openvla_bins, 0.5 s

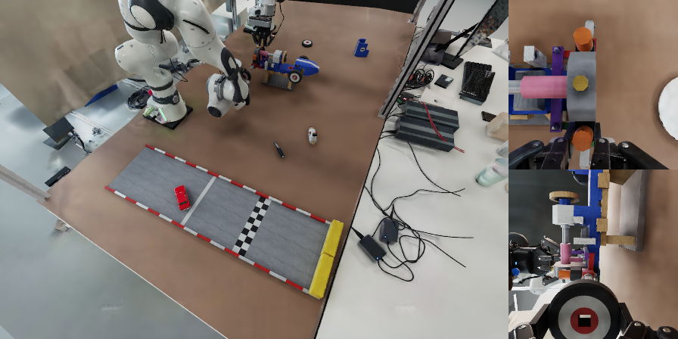R -52 -506 1242, 37 -71 60, 2 66 75, 76. L 43 -700 1342, -9 73 67, -92 -33 23, 23. Camera 869, -2 -56 -83

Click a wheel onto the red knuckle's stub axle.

138 110 149 141 130 139 105 128 128 128 128 128 128 0
